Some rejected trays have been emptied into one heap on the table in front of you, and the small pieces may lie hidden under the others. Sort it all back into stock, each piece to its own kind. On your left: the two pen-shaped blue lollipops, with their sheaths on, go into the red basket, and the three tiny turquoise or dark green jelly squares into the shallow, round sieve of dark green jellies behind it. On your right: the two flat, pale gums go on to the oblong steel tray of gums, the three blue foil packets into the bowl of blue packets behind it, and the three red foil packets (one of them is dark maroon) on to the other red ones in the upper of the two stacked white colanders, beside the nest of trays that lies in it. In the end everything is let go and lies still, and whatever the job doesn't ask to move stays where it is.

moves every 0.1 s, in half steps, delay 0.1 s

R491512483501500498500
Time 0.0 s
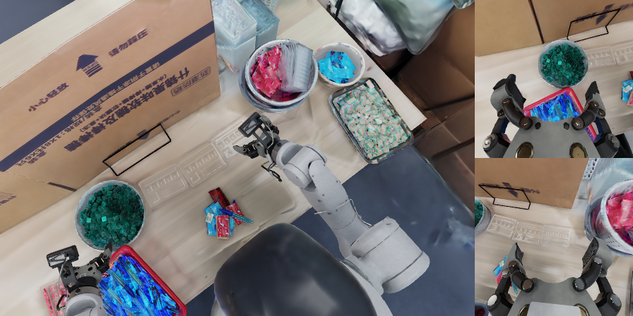C576 R506773338438557555567502574121e592771250 L395774250471561574593502536121e474766167

R483524467501498496500
R480532454498488483500
R484530458499484472500
R483520467504480468500
R479512471506478469500
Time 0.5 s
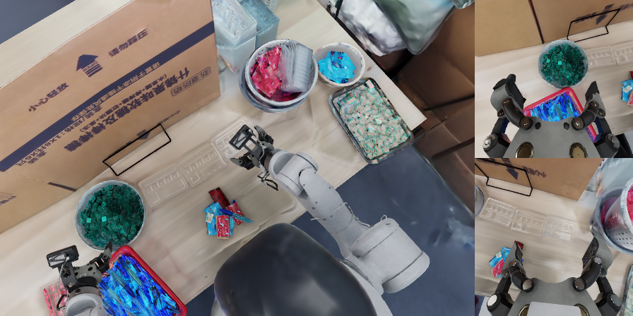C576 R503781329445567549559490580121e592771251 L395774250471561574593502536121e474766167

R481512473503478470488
R478514473502476471488
R480512474504476472484
R481514473502476471490
R481514473501474473487e499480580
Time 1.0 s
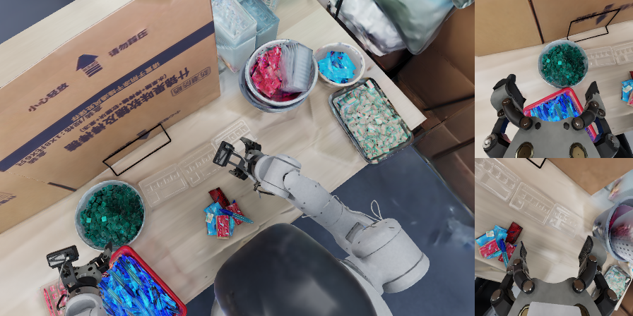C576 R499786321456581539536476590102e590767266 L395774250471561574593502536121e474766167

R478514473501474473491e545424678
R486516482503474470487
R501516498507472468490
R493512492504472472486
R488512486502472474490e465422584
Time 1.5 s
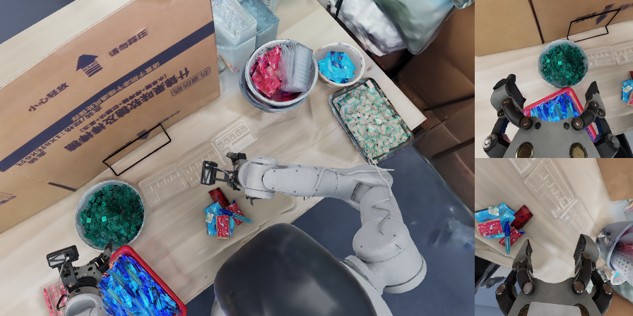C576 R495792311469592525506475597082e590752295 L395774250471561574593502536121e474766167

R485512483501472476487
R482510484498472476491
R480512477494470478486
R480512480495470481490
R480514477493470480486
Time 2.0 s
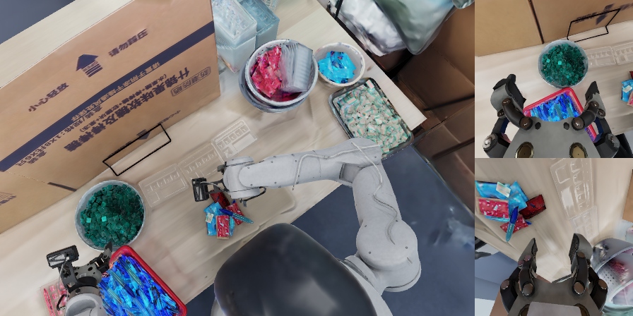C576 R492798303484598514475482595061e579739307 L395774250471561574593502536121e474766167

R480514474493470480491e443462519
R478512476492470481487
R478514476491470483491
R478516473493468487485
R479518471493468490489
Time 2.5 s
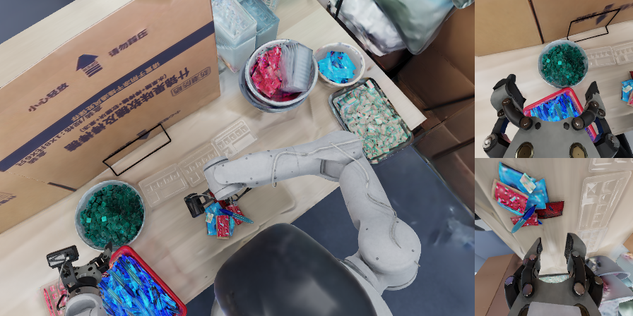C576 R488803296499600502446498584040e566734309 L395774250471561574593502536121e474766167

R478520466496466495492e456470504
R477522465500464500500e460464507
R481522473503460500500
R481524473503462500500
R479526469503462500500
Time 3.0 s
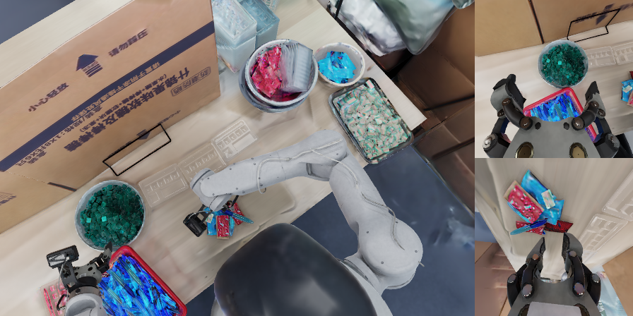C576 R483809287501600500421501562033e557730308 L395774250471561574593502536121e474766167

R481530465502462501500e459478494
R486532469500466500500e461474495
R489522489506470499500
R489512494503482500500
R492512491500490500500
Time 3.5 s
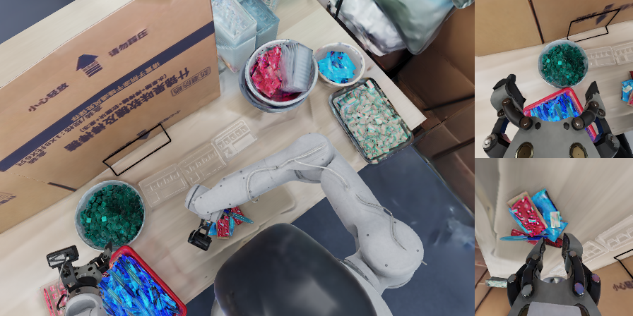C576 R480816280501600500408501538033e550728306 L395774250471561574593502536121e474766167

R493516492
R497516490501496498500e482490497
R500518487e482488497
R496506499
R493502502
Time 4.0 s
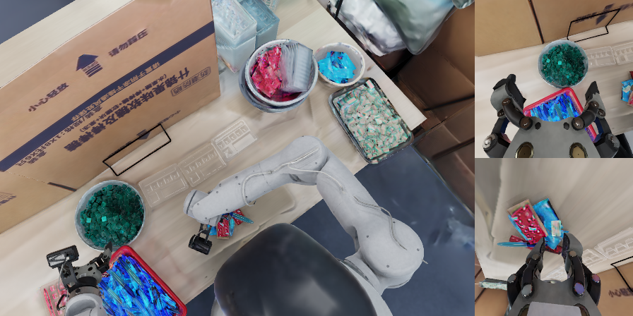C576 R479820277501600500406501535033e547728304 L395774250471561574593502536121e474766167

R494506501
R496510499
R498510496
R501508496e494492501
R504506495e496492502
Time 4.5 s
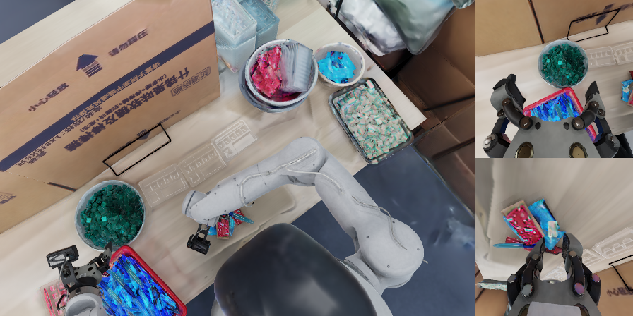C576 R478821277501600500407501536033e545728304 L395774250471561574593502536121e474766167

hold
R496496505
R496496505
R498496503
hold
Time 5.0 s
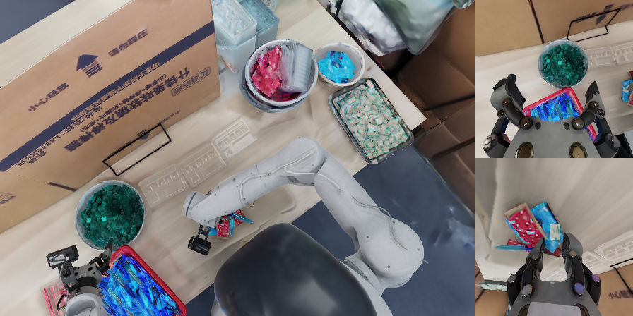C576 R478821277501600501406501535033e545727303 L395774250471561574593502536121e474766167

hold
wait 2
R498504496500498500500
R495508494
R495510494
R497512490
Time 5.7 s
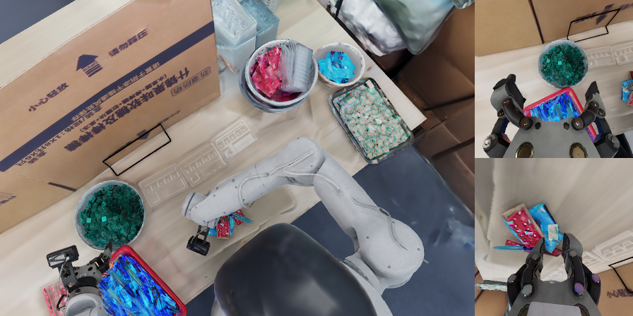C576 R477821277500600501406500535033e544727303 L395774250471561574593502536121e474766167

R502514491
R506516489
R507520490e495498496
R507520490e494498498
R504514498
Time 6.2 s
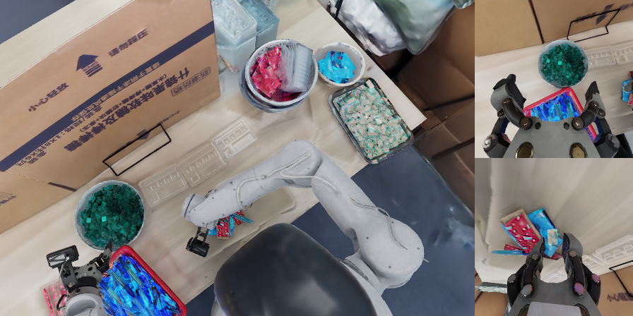C576 R477825275501600501406501534033e543727302 L395774250471561574593502536121e474766167

R499510502
R500510500
R502514497
R502512497
R505510494
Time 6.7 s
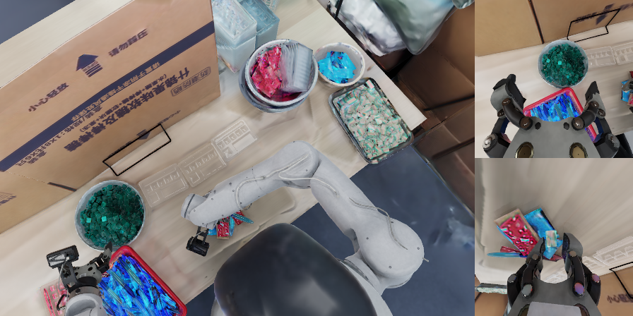C576 R476826277500600502406500535033e542727301 L395774250471561574593502536121e474766167

R507508490
R507508490
R507508490
R505506494
R502504497
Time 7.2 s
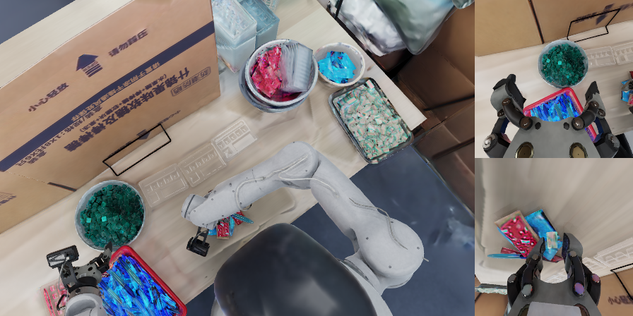C576 R477827276501600501406500535033e542728301 L395774250471561574593502536121e474766167

hold
hold
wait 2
R500500500500498500478
R500500500500498500478
R500500500500500500487
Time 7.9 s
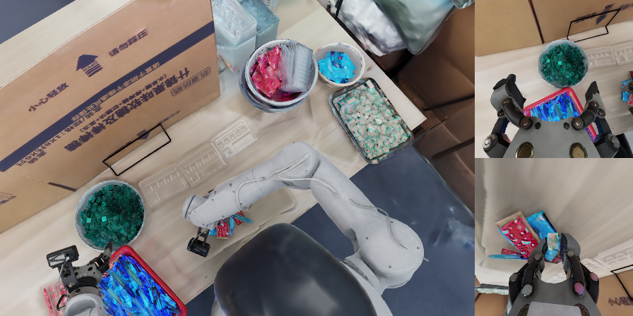C576 R477827276501600501406500534019e542728301 L395774250471561574593502536121e474766167

R500500500500500500493
R500500500500500500493
R500500500500500500493
R500486500
R500472500
R496446505500500503482
R490426513
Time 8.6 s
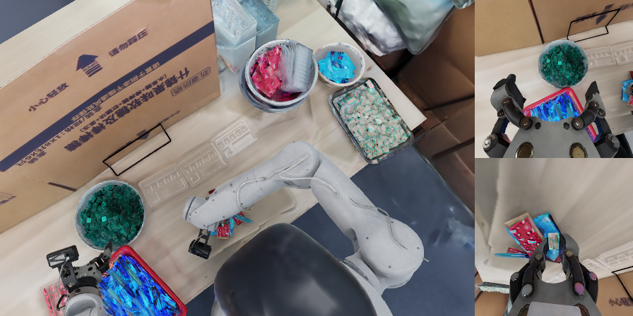C576 R478823274502600500406502534019e543727302 L395774250471561574593502536121e474766167

R487448513
R489478511
R494490511
R495492509
R493492510
R493492510
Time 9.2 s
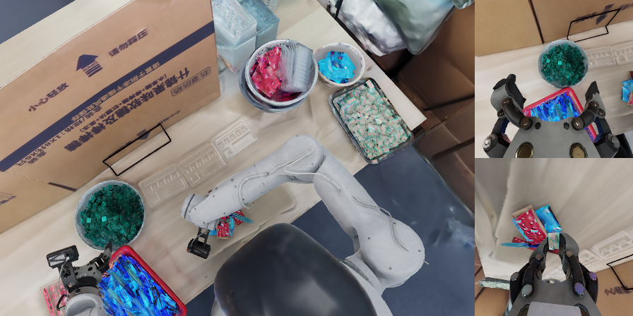C576 R478817275501600500406501534019e544723304 L395774250471561574593502536121e474766167

R495494506
R498496503
R498496503
hold
hold
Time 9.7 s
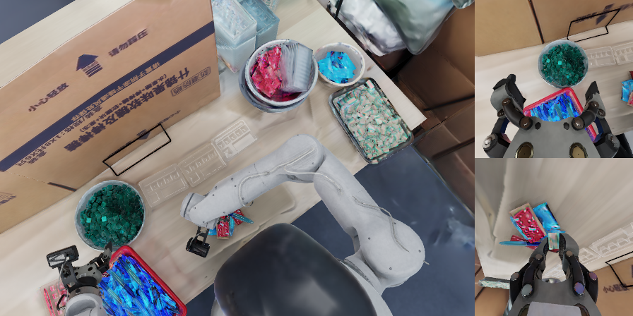C576 R477816276500600501406500534019e545723305 L395774250471561574593502536121e474766167

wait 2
R520498513
R540498526
R554498539500506500490
R558498542501510498490 Le491496483
R560498544501510498490 Le489496479
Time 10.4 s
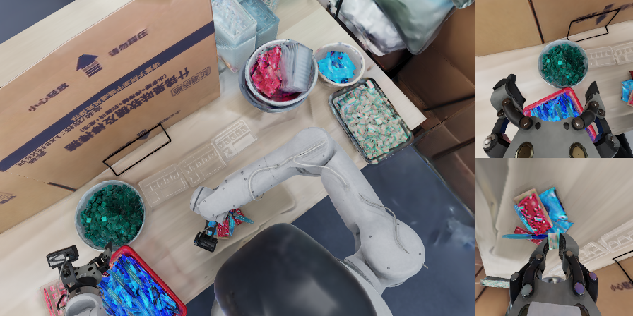C576 R486816282500600501407500537019e553721310 L395773251470560574593501536121e474766166

R561498542500510500490
R561498542500512500490
R563496543500512500490
R561496542500510500490 L522508507
R561498542501510498490 L546514513e530500478
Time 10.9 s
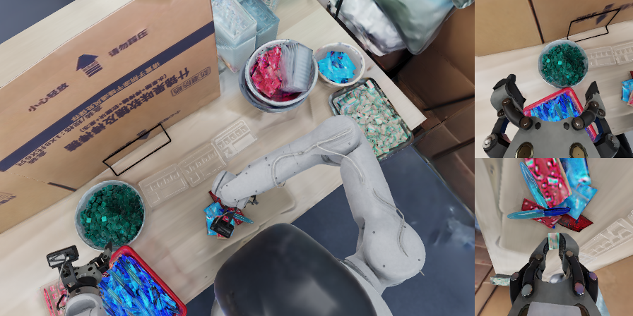C576 R501814292500600500411500545019e569718315 L396774251470560574593502536121e474766164

R561498542501510498490 L559520515491508505500e522498474
R562498540500510500490e572498505 L557522514479516511500
R562498540500510500490e572498502 L556520515475520513500
R563500536498512499490 L556516515475524516500
R565502530497512498490 L555516514473526515492
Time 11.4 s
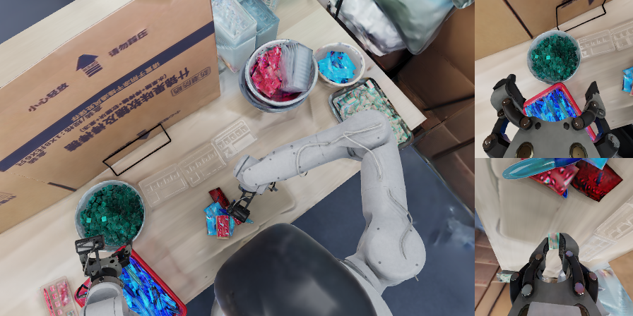C576 R515813303500600501415499553019e585716317 L410779254474570567596516522121e475766160

R564502534498510499490 L553518513473526515492e462490481
R564500539498510499490 L552514517475526516487e454488485
R562498540498510499490 L552516515473526515491
R562496540501510498490 L553514516476528512487
R564496539501512498490 L553514516476530512491
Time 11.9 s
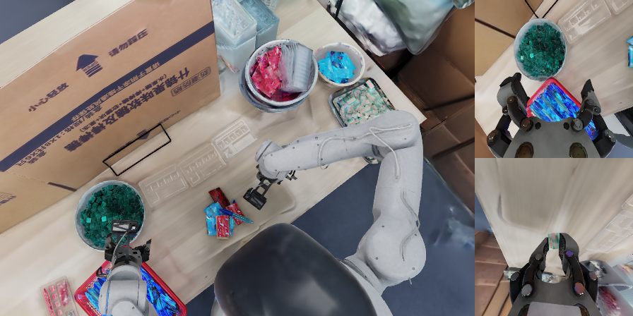C576 R530812312501600500420500561019e600713315 L424785257479582554595529493102e465763159

R562498538500512500490 L553514516475530509486e435482508
R562498540500510500490 L552516517475530509490e391460497
R562496540500510500490 L546518513474530510487
R562496540500512500490 L547518511475532509491
R562498540500512497490 L544518511475532509487
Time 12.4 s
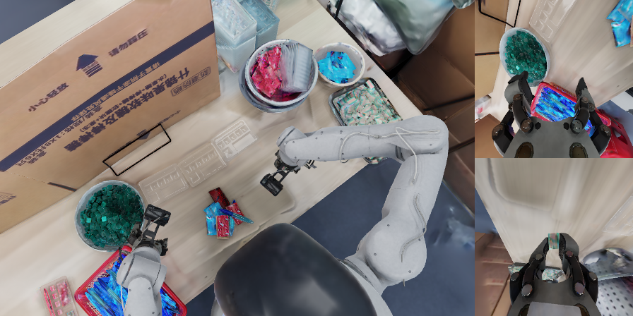C576 R545811322500600500426500568019e613710310 L439789261487591540587530461082e445754163

R562498540500510497490 L544518511475532509490e399420553
R561498542500510500490 L544516511477532507486
R561498542500512500490 L543516513478532506491
R561498542501512498490 L543516513479532504487
R560496544501512498490 L545516514480532503491
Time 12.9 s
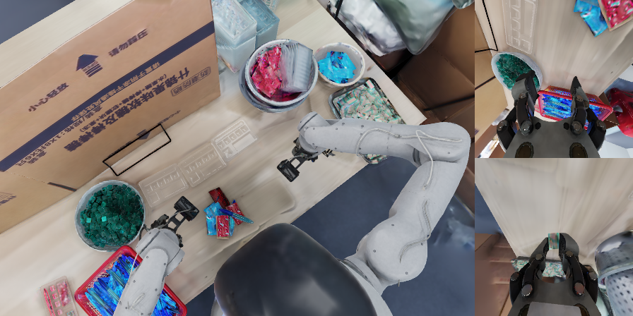C576 R560810332501600500433501574019e622708305 L452793264493597523570522432061e427739178

R560498544500512500490 L547516514479532501486e482456577
R559498545502512501490 L547516514480532500491e490460578
R559500545501510498490 L545516517481534498487
R557500544501510498490 L546518515481532498491
R556500545500512500490 L552518515484532498486e513476568
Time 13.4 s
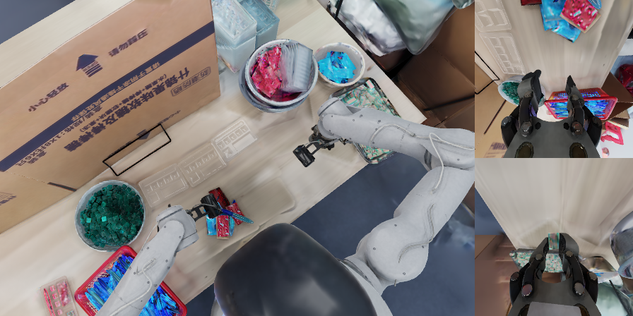C576 R574810343501600500440500580019e627707301 L466798267499600506546506411041e426732197

R559500545500512500490 L552518515485534496490e516474565
R557502547501510498490 L551520516491536498490
R556504545500510500490 L555520517499536502494
R556508545500512500490 L559522515500536500500
R556506548500512497490 L560522514500536500500e524478554
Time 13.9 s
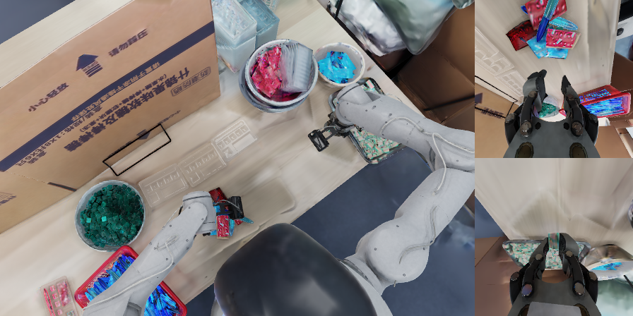C576 R588811355500600500448500585019e628706301 L480802271501600500512500401026e432729211

R552508547500510497490 L557524514499536502500e526470555
R552508550501508498490 L548522517500540503500
R552512547501508498490 L551526516500538500500
R553518543500506497490 L549530512499534502500e537492541
R537520518 L532522504499520502500e522478534
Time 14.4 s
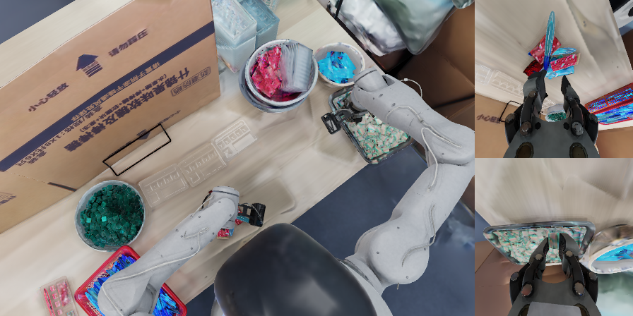C576 R600812368499600501454498589019e624706304 L495809275502600500478500403026e440727222

R533522513 L518518506500516503500
R532526514 L517520511502518501500
R534524511 L525522504498518499500e520488523
R528524504 L517522501498508499500e516478525
R523524503 L505518506
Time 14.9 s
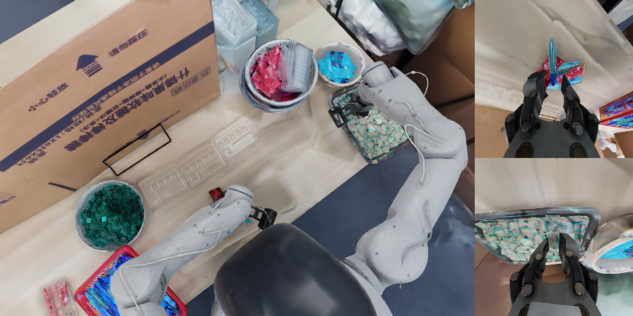C576 R605815373499600501455498589019e619707307 L501813277502600499464500407026e445724228

R520524500e476502515 L505516504
R518520499e476500515 L509514502e514480518
R512508504 L506512499e511470521
R505506506 L496510505
R506510502 L499512504
